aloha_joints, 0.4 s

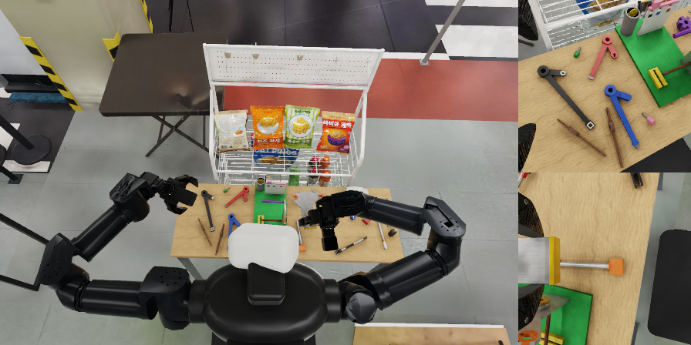R joints 68 -113 -53 -129 35 -27 54, 345 -197 151, 19 12 -97, -15 98 9, 52. L joints -58 85 -60 -123 6 9 -65, 418 271 235, 23 -33 -92, -84 41 -36, 94. Camera -112 20 1347, 50 -1 -86, 0 -100 1
[-1.020, 1.490, -1.050, -2.154, 0.099, 0.155, -1.138, 1.00, 1.192, -1.977, -0.924, -2.252, 0.608, -0.463, 0.935, 0.56]

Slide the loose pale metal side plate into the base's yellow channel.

[-0.991, 1.552, -1.071, -2.189, 0.014, -0.035, -0.995, 1.00, 1.122, -1.868, -0.965, -2.412, 0.741, -0.484, 0.882, 0.12]
